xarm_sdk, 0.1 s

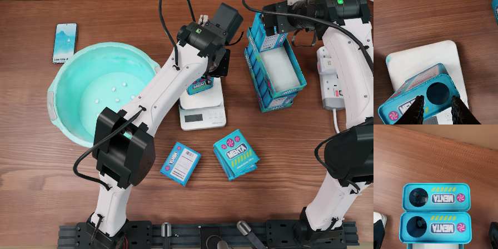R 513 -184 240, 57 17 -80, 27 -96 -1, 88. L 423 -4 155, 34 -5 -94, -15 -99 0, 22. Camera 25 43 903, 30 1 -95, -1 -100 -2
right.set_servo_cartesian([513.0, -183.8, 240.4, -179.5, -36.6, 15.5])
right.set_gripper_position(846)
left.set_servo_cartesian([423.0, -3.8, 155.1, 179.8, -20.2, -8.6])
left.set_gripper_position(214)

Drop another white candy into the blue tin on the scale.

right.set_servo_cartesian([513.0, -183.8, 240.6, -179.4, -36.7, 15.5])
right.set_gripper_position(850)
left.set_servo_cartesian([425.6, 1.5, 174.7, 178.4, -20.9, -7.6])
left.set_gripper_position(215)
